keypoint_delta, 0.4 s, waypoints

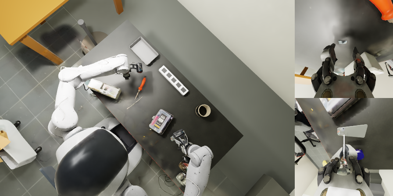R 221 1123 -154, -26 96 13, 88 18 44, 4. L -148 1219 340, 1 100 -1, 13 -1 -99, 50. Camera 1275, 0 99 13, 100 0 0

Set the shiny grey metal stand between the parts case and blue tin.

R476531509546512476536505477 L497499503498500498497498507
